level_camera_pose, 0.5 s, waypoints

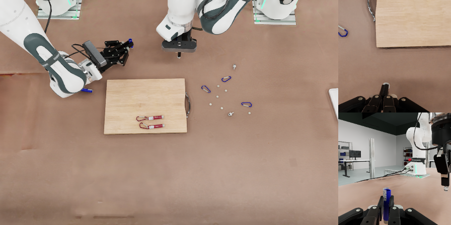R -161 944 618, 78 -1 62, 62 1 -78, 13. L 47 941 571, -1 100 -7, -100 0 5, 2. Camera 1030, 0 95 32, 100 0 0
R460736405578499562562501422013 L512735393499600493400500505002

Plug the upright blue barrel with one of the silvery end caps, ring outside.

R460736405578499562562501422000 L486717400498600497423500564000
